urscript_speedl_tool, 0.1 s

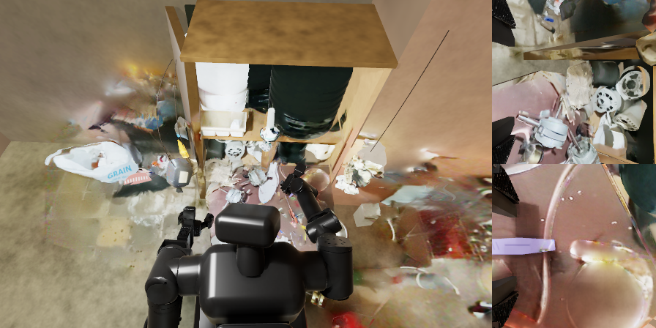R 267 1377 725, 24 91 33, 83 -1 -56, 72. L -226 1208 524, 9 58 81, 99 2 -13, 82. Camera 1389, 0 83 55, 100 0 0

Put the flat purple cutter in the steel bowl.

speedl(in_tool([-0.004, -0.005, -0.001, 0.07, -0.02, 0.02]), a=5) # right
rq_move(158) # right
speedl(in_tool([0.000, 0.000, 0.000, 0.00, 0.00, 0.00]), a=5) # left
rq_move(0) # left
